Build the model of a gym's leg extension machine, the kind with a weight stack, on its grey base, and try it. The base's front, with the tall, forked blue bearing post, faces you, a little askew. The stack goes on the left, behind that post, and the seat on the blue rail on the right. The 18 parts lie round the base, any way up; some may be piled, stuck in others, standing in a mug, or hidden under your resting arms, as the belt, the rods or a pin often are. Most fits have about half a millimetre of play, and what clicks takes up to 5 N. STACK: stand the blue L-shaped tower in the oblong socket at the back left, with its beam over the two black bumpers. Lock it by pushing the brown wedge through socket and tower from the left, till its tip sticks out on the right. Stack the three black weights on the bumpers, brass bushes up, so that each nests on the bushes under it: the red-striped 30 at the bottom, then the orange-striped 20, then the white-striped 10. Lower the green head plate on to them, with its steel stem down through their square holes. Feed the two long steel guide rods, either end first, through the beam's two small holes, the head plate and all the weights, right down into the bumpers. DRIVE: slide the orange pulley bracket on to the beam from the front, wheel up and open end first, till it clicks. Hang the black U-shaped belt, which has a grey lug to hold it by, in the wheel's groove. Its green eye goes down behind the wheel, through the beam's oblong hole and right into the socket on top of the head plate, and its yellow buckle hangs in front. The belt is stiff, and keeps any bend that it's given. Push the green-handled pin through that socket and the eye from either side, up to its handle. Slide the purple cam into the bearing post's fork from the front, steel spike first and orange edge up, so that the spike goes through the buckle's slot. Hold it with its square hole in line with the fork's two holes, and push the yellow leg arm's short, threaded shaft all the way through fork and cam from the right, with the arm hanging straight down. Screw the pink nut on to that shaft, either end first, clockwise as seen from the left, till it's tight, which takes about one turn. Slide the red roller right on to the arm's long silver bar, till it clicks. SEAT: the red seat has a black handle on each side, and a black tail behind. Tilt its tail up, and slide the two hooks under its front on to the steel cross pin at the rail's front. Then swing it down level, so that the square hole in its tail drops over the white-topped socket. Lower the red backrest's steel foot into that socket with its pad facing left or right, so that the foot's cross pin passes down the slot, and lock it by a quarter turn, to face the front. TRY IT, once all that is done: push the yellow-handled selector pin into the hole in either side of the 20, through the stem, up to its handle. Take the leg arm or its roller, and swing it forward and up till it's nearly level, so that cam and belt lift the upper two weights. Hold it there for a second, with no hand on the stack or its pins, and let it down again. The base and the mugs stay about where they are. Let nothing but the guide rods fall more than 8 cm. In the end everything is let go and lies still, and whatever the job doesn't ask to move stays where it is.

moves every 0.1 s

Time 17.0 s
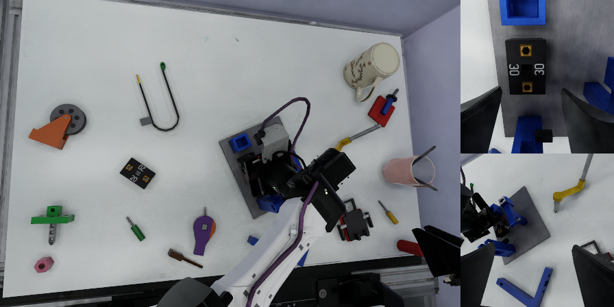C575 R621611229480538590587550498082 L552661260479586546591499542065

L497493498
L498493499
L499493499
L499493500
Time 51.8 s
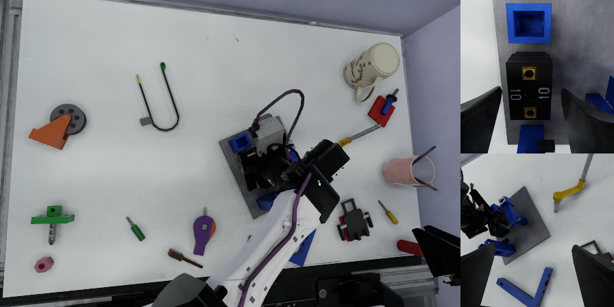C575 R621611229480538590587550498082 L549661263479586546590500543065

L506477486
L505476485
L504477482
L501483484
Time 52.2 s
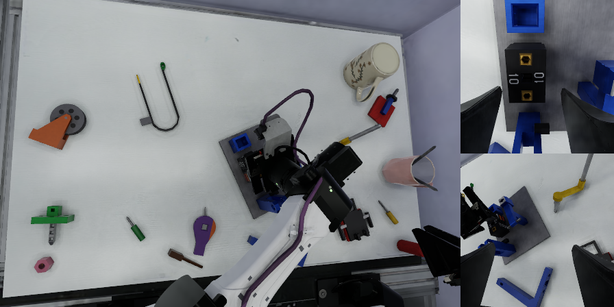C575 R621611229480538590587550498082 L551655261480586546590498543065

L499489488
L498492491
L499493493
L500492494
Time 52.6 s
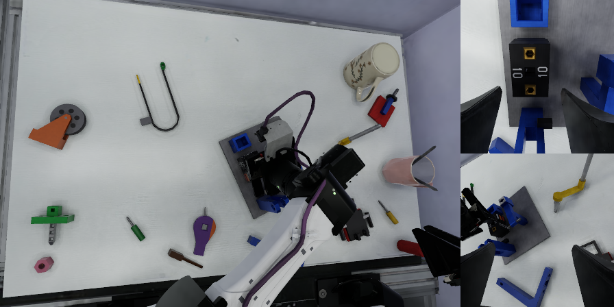C575 R621611229480538590587550498082 L551654260479587545590499543065

L500493495
L501493495
L500495497
L499496498
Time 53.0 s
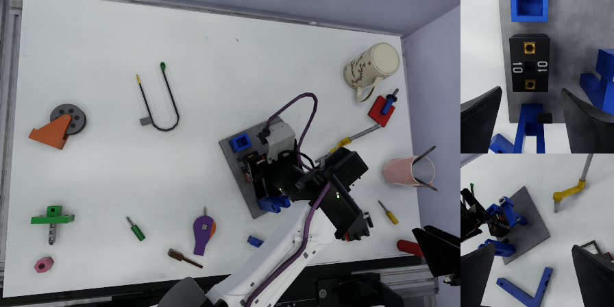C575 R621611229480538590587550498082 L552654259479587545590500543065

L499497500
L499497501
L499497501
L499497501
L500497501
L500497501
L500498500
L500498500
L500498500
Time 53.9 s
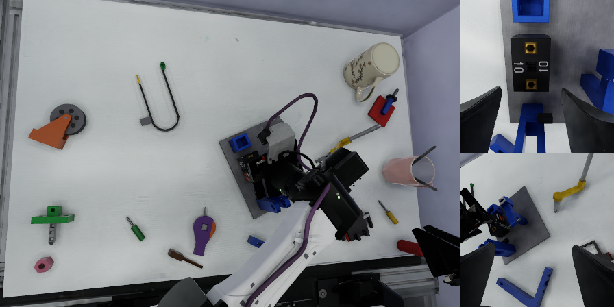C575 R621611229480538590587550498082 L551653259478586546590500543065

hold
hold
hold
hold
hold
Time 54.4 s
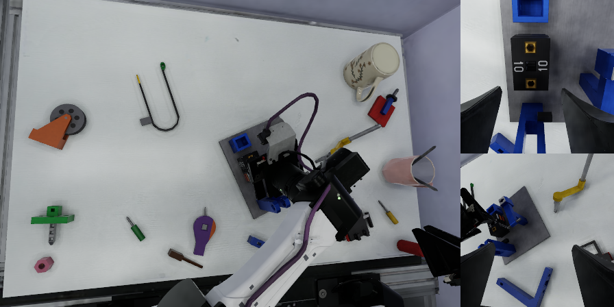C575 R621611229480538590587550498082 L551652259479586546590499543065

L489502502497500502487
L479502504495500504487
L466503503490500506490
L453504504487500508500
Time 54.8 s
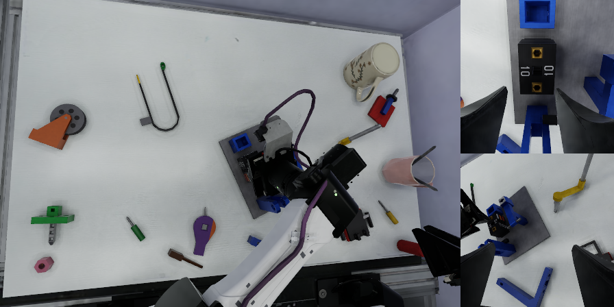C575 R621611229480538590587550498082 L547652260476587544590502544052

L451506501485500508500
L450509498483502508500
L453510496482504507500
L454511496481505506500
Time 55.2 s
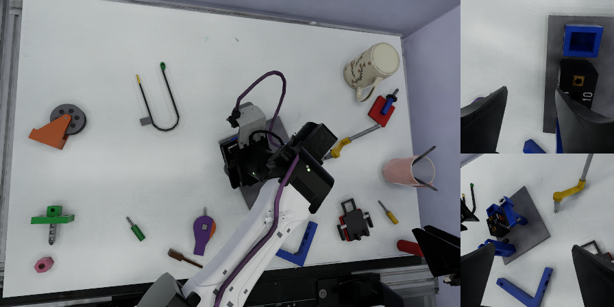C575 R621611229480538590587550498082 L533652263470589534589513544052

L452510496481505505500
L451509496481505504500
L453509494482505503500
L453508494482506501500
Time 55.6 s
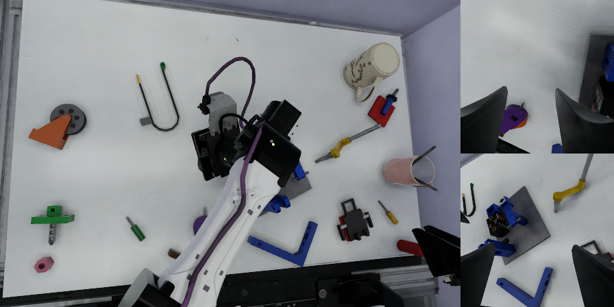C575 R621611229480538590587550498082 L520653264466591524589522541052

L454509494482506500500
L455509494483507500500
L455509494483507499500
L455510493483508498500
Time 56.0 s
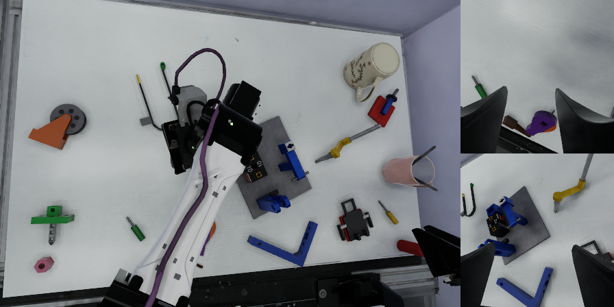C575 R621611229480538590587550498082 L503654264466593513590528534052

L457509493484507497500
L456509491484507496500
L457509490485507495500
L459509489485508494500
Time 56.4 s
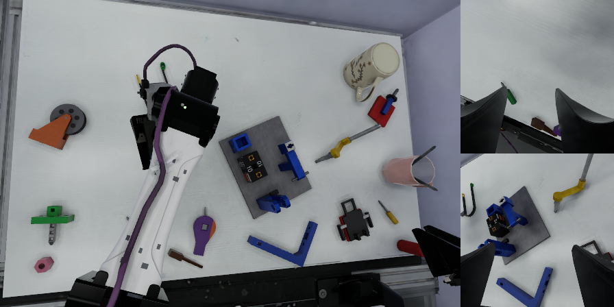C575 R621611229480538590587550498082 L489655264467594503591531528052

L459509488486508493500
L459509488487508492500
L460510487487508492500
L460510486488508490500
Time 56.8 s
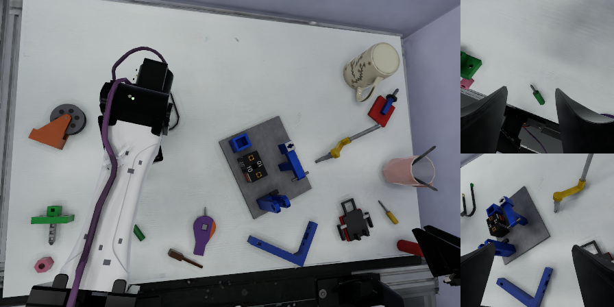C575 R621611229480538590587550498082 L474655260470595494593530520052

L461510486489508489500
L463511484489508489500
L464510484491508488500
L464511482491508488500
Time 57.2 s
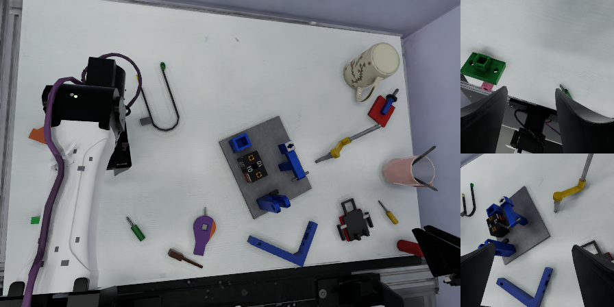C575 R621611229480538590587550498082 L461656256476596486596525514052

L466511481492508487500
L465511479492508486500
L467511479493508485500
L471511479494508486500
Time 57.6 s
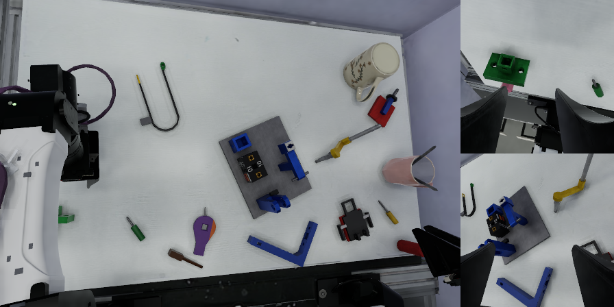C575 R621611229480538590587550498082 L448657249484597480598518508052

L482510484496507488500
L487510486497506489500
L491510488498506489500
L491510488498504489500
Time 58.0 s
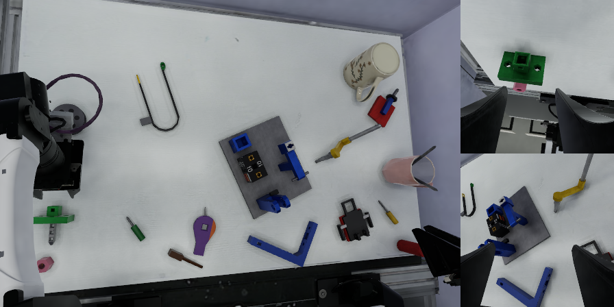C575 R621611229480538590587550498082 L442658245489597478599512503052

L491510489498503490500
L494509491499503491500
L497509493499502492500
L499509493499502492500
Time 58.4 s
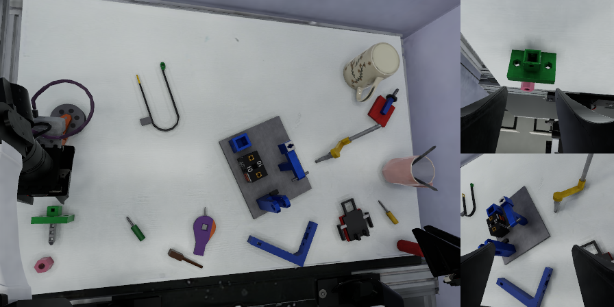C575 R621611229480538590587550498082 L438658243491597477600509501052

L498509493499501492500
L498509492499501492500
L498509491499501492500
L500508493499501492500
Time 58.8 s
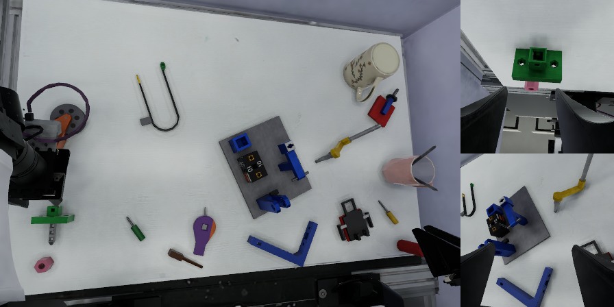C575 R621611229480538590587550498082 L436659241493597476600507499052

L503508495500500493500
L505508497500500494500
L506508498500500494500
L505507498500500494500
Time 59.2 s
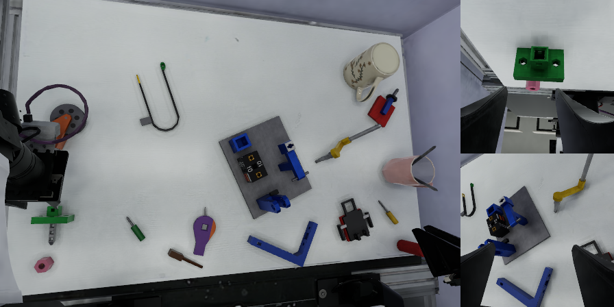C575 R621611229480538590587550498082 L436659240494597477600506499052

L505508498500500494500
L504507498500499495500
L503505499499499497500
L502503500
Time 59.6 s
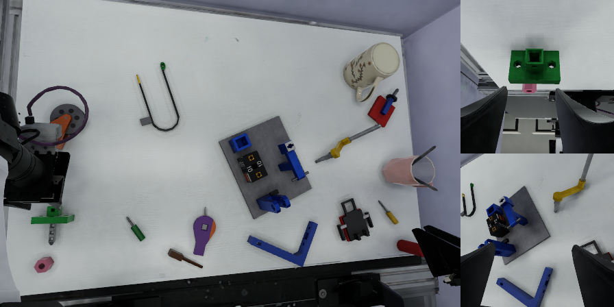C575 R621611229480538590587550498082 L437660240498597477600501499052

L501502501
hold
hold
hold
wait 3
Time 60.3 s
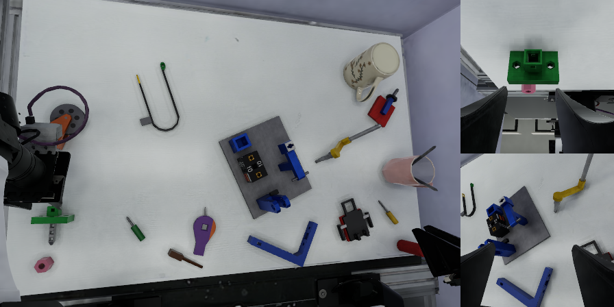C575 R621611229480538590587550498082 L437660240499597477600501499052

hold
hold
hold
hold
hold
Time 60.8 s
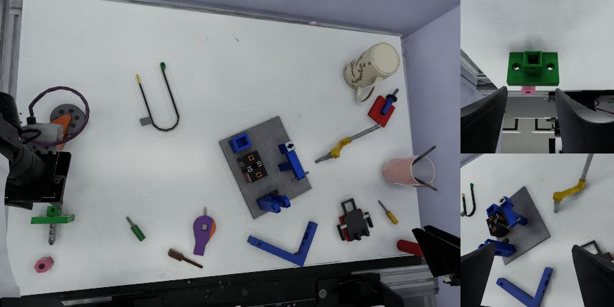C575 R621611229480538590587550498082 L437661240499597476600501499052

L500506499
L501513498
L501519496
L501523494
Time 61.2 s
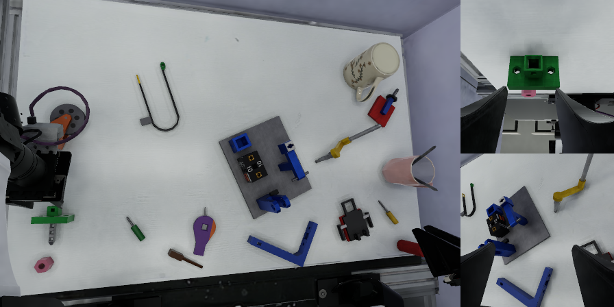C575 R621611229480538590587550498082 L437663240499597477600501499052

L501522494
L500519495
L500518496
L500517494
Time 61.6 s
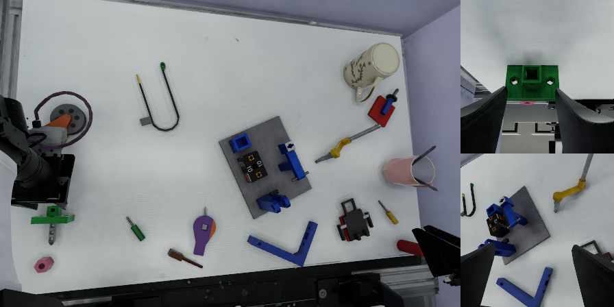C575 R621611229480538590587550498082 L437667239499597477600501499052

L500515494
L500515494
L499515494
L499514493
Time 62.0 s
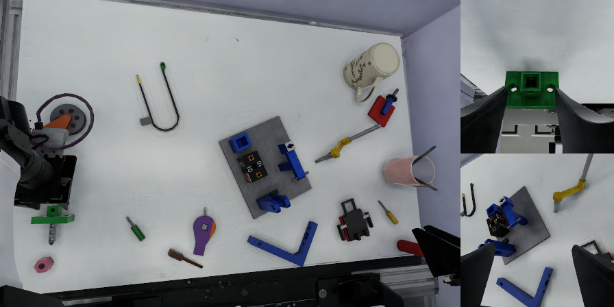C575 R621611229480538590587550498082 L437669239499597477600501499052

L499512494
L499509494
L499508494
L499507494
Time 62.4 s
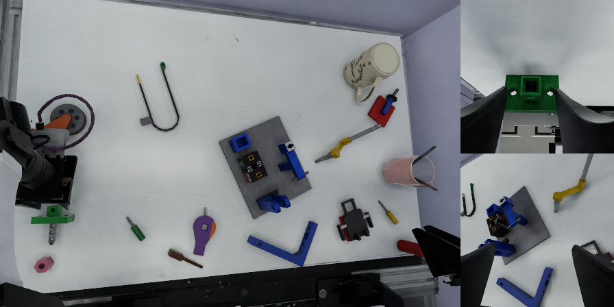C575 R621611229480538590587550498082 L437670239499597477600501499052

L500507493
L499506494
L499504496
L499501499
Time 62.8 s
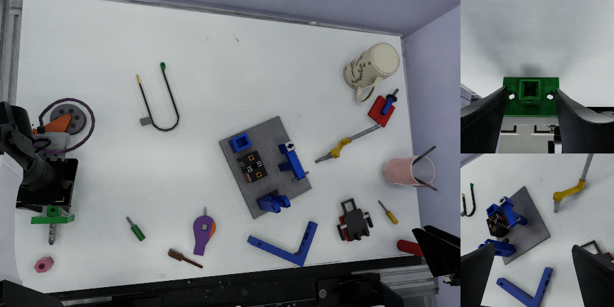C575 R621611229480538590587550498082 L437672238499597476600501500052

hold
hold
hold
L500500499499500500460
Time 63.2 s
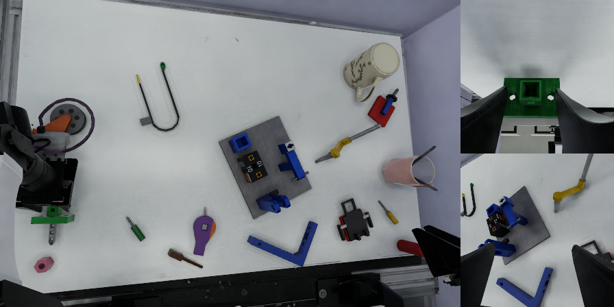C575 R621611229480538590587550498082 L437672238499597476600501500046

L500500499499500500460
L500500499500500500460
L500499499500500500479
L500500499500499500478
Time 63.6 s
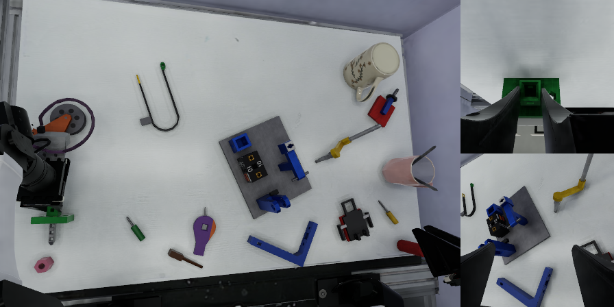C575 R621611229480538590587550498082 L437672238499597476600501500022

L500500499499499500478
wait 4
L500491499
L500482499
L504472502501501499490
L508463506503502498490
L518461517509505494490
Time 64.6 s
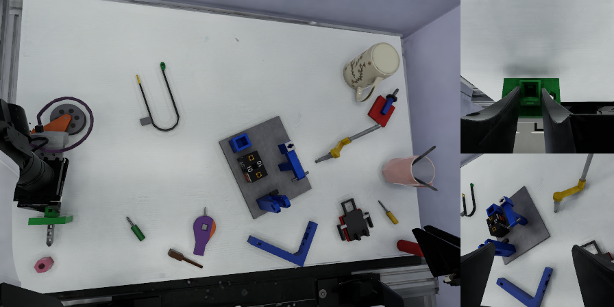C575 R621611229480538590587550498082 L437669238500597475600500500022

L529462525514507491490
L529467523515507491490
L535468527518509491490
L537470531520510490490
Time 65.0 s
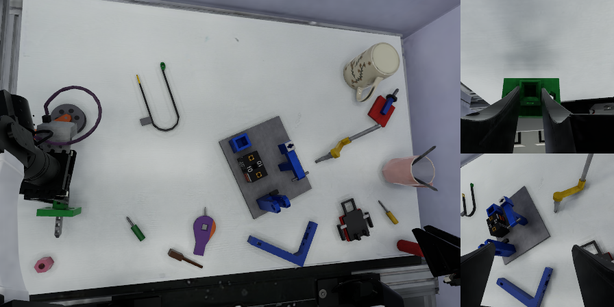C575 R621611229480538590587550498082 L444664243506599484600493495022

L532473529519509492490
L535475535521510491490
L537476539524510491490
L533477537523509492490
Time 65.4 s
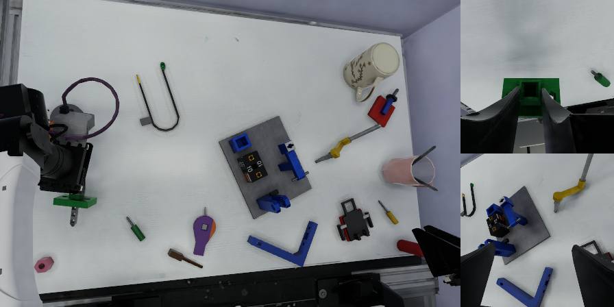C575 R621611229480538590587550498082 L452662249512599494598487486022

L538477540525510492490
L541478540526510492490
L538480536524509493490
L542481535524510492490
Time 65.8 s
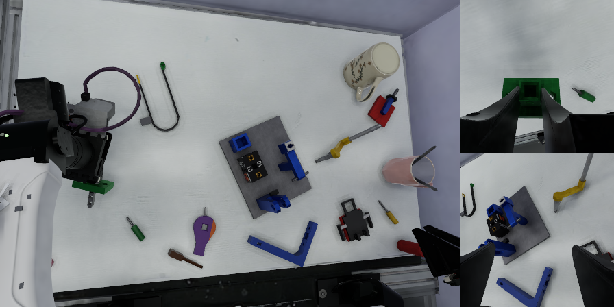C575 R621611229480538590587550498082 L461660257517598508596485476022

L544482536524509492490
L541482535524508492490
L546481536525509491490
L549478537526509491490
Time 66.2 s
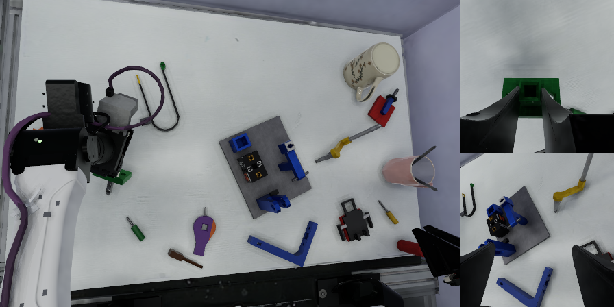C575 R621611229480538590587550498082 L471661263522596519593485466022

L546477536525508491490
L551474535526509490490
L553471534527509488490
L550470532526509488490
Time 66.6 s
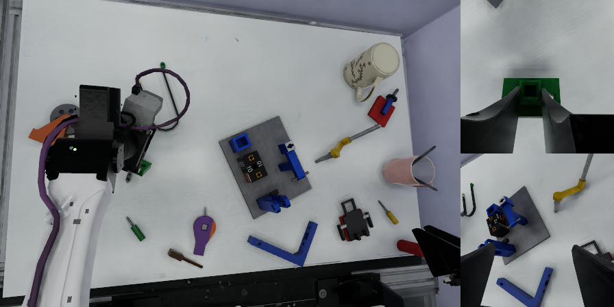C575 R621611229480538590587550498082 L482662268528591529589486457022

L554466531527510487490
L556463531527510486490
L553463528526510487490
L556460525526511486490
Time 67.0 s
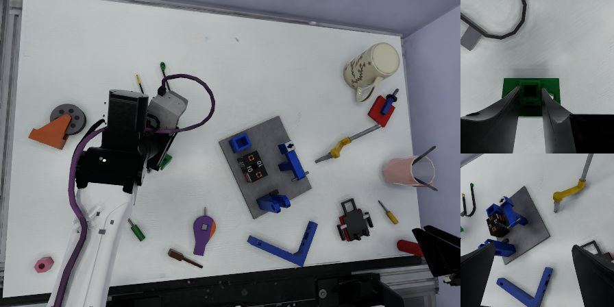C575 R621611229480538590587550498082 L494660272536585538585487449022

L558457523527512485490
L555456520526511484490
L558453518526512483490
L559450516527512482490
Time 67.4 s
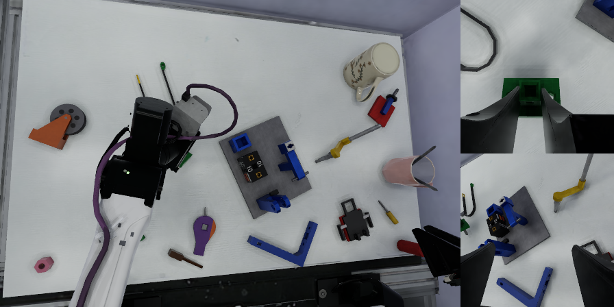C575 R621611229480538590587550498082 L506659273546577544579487440022

L556449514526512483490
L559446510526513482490
L560443508526514481490
L556443506525514481490
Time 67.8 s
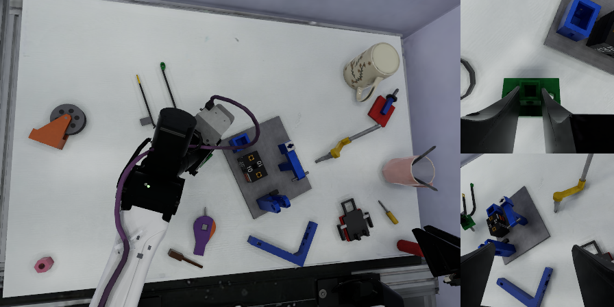C575 R621611229480538590587550498082 L518655273556568548572488432022

L557441502525514481490
L557439498525515480490
L546443500523512482490
L543443500522512483490
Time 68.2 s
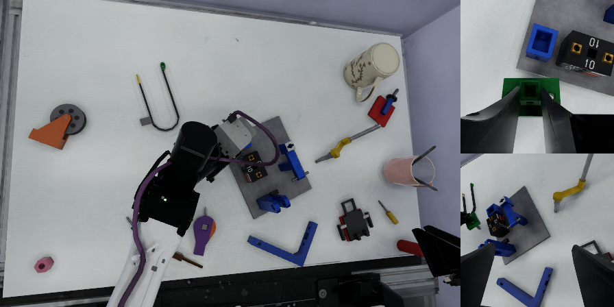C575 R621611229480538590587550498082 L529652270566558548564489424022

L544441497522512482490
L550438491523514480490
L543441491521513482490
L542440490521513482490
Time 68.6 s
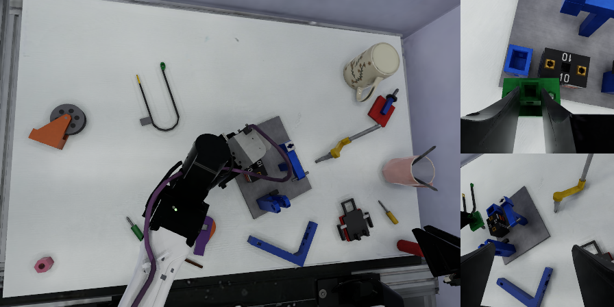C575 R621611229480538590587550498082 L538649267573550546557490419022

L538439491521512481490
L537440488521512481490
L537441486520512482490
L534441488519512483490
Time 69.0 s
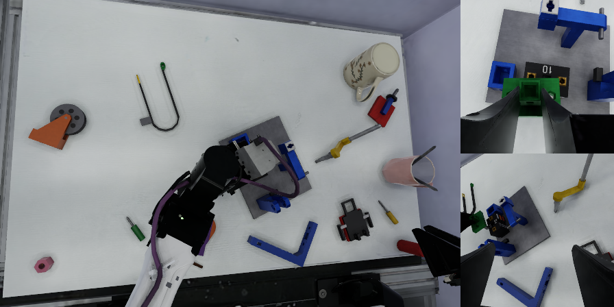C575 R621611229480538590587550498082 L544646264579543544552491415022

L529448492518510484490
L523455495517508485490
L520461495516507486490
L519460496516507487490
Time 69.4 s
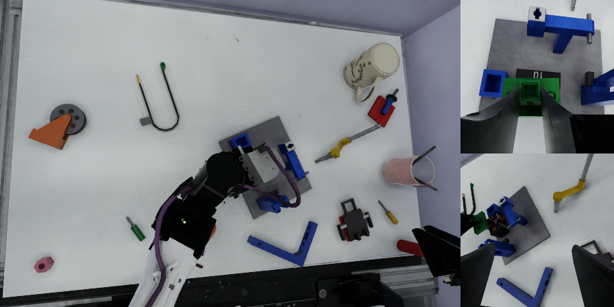C575 R621611229480538590587550498082 L546646262582539543549492413022

L519460497515507487490
L519461499515507487490
L519463499515507488490
L519465499514507488490
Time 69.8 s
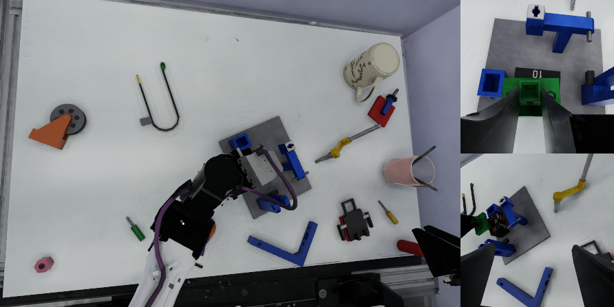C575 R621611229480538590587550498082 L546647262582538543549493413022

L519464500514507488490
L520464500514507488490
L520463500513507489490
L520463500513507489490
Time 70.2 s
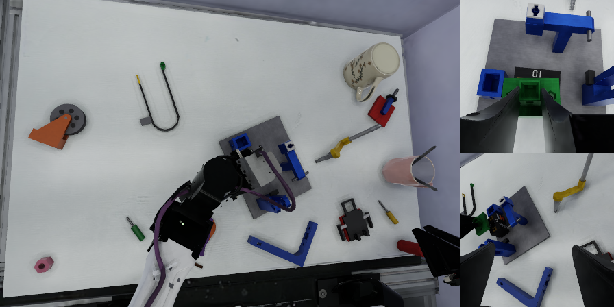C575 R621611229480538590587550498082 L546647262582537543549493413022

L520463500513506489490
L520463500513507489490
L519463501513506489490
L518464501512506489490
L515467502511505490490
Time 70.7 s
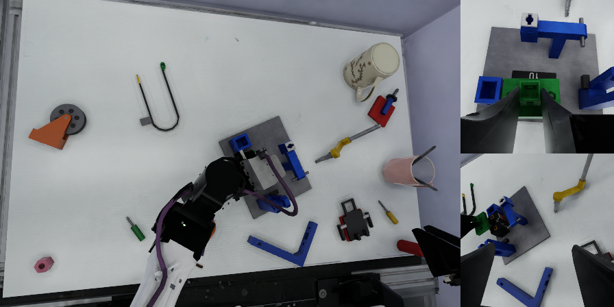C575 R621611229480538590587550498082 L549645261585533541545494411022

L512470503510503492490
L505476507509500494490
L498483511507497497490
L494489511504496499490
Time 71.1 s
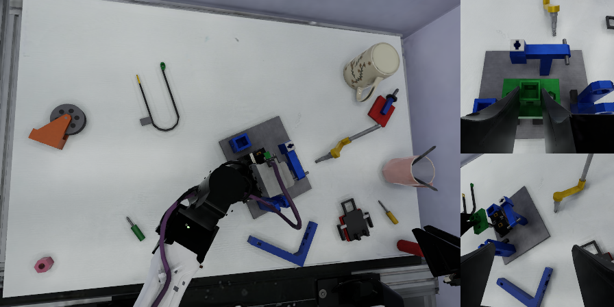C575 R621611229480538590587550498082 L553639260589524538540498408022

L494495508502496500490
L494497507501496501490
L494498507501496501490
L495499506500497501490
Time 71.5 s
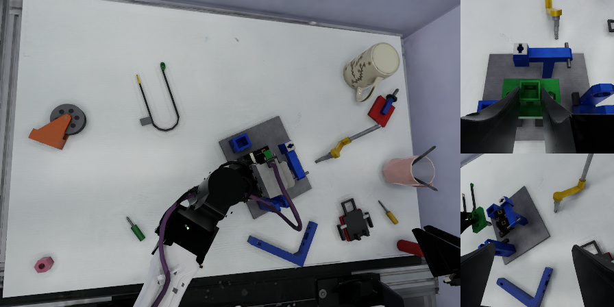C575 R621611229480538590587550498082 L553638260589523540541499409022

L495501505
L497502503
L499502501
L500502499
